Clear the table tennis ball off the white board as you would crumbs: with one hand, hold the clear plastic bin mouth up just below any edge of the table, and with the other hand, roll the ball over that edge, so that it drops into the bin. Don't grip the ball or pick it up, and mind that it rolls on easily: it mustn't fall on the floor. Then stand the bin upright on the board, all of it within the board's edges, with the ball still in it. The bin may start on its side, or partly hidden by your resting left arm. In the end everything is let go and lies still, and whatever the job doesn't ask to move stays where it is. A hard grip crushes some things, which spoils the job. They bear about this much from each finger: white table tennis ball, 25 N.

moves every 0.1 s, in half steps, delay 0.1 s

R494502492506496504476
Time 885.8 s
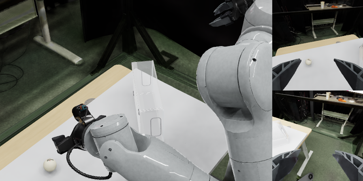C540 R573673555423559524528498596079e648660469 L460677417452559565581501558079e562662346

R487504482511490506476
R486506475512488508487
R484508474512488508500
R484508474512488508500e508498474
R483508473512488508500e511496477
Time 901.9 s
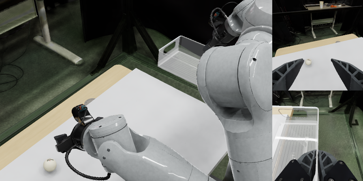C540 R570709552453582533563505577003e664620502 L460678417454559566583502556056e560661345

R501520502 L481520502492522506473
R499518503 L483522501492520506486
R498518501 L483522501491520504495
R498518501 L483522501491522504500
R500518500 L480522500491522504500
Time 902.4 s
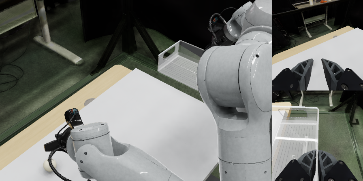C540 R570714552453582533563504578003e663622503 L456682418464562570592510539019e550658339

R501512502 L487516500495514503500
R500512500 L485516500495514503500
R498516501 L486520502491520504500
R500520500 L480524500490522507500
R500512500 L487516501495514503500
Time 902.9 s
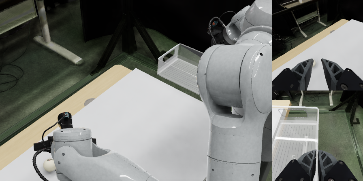C540 R570718552453582533563504578003e662625502 L451688418474565571597517520019e538655335

R498512501 L487516500495514503500
R498516501 L483518501493520503500
R500520500 L480522500491522504500
R500512500 L487516500493514503500
R500512500 L487516500493514503500
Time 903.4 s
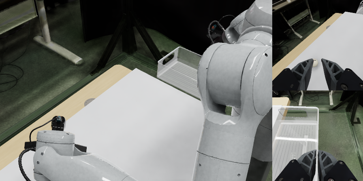C540 R570721552453582533563504577003e661628502 L448692418482569570598520505019e528651335

R498516501 L486520502492520506500
R499520498 L480522500492522506500
R498512501 L487514500495514503500
R500512500 L485514500493512503500
R500516500 L485520500491520504500
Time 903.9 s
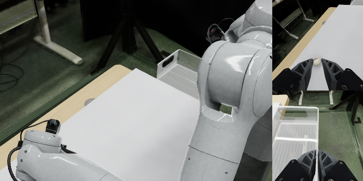C540 R569724552453582534563504577003e660630501 L444696418489572568596524490019e521649336

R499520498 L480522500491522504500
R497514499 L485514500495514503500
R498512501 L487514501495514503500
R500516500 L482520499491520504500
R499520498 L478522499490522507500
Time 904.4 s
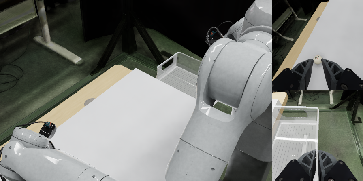C540 R569728551453582534563504578003e659633500 L440701419499577564592526470019e512646340

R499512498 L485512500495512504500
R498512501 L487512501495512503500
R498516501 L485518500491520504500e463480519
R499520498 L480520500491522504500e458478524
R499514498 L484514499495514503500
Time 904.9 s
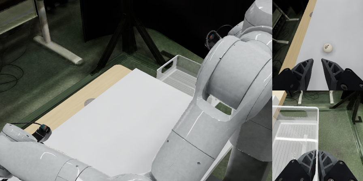C540 R569732551453582534563504577003e658635499 L436705419506581559584528453019e504644345

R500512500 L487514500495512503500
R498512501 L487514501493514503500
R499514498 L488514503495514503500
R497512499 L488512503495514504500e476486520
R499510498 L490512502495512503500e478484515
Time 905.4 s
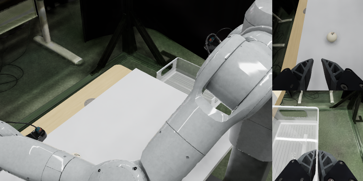C540 R569734551453582533563504577003e657637499 L433709419510584554577528442019e498642351

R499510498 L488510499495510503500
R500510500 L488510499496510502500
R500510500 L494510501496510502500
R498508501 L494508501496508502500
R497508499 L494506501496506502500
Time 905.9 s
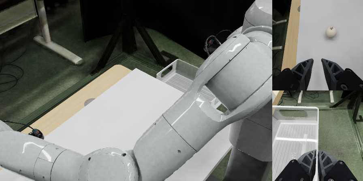C540 R569736551453582534563504577003e656638498 L431711419513586550571527435019e494640355

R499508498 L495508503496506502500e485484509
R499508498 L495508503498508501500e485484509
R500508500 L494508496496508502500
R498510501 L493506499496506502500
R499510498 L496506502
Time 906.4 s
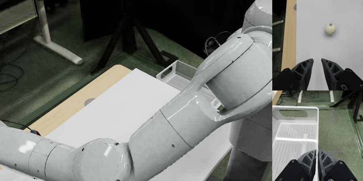C540 R569738551453582534563504577003e655640498 L429713419515587547566527430019e492638358

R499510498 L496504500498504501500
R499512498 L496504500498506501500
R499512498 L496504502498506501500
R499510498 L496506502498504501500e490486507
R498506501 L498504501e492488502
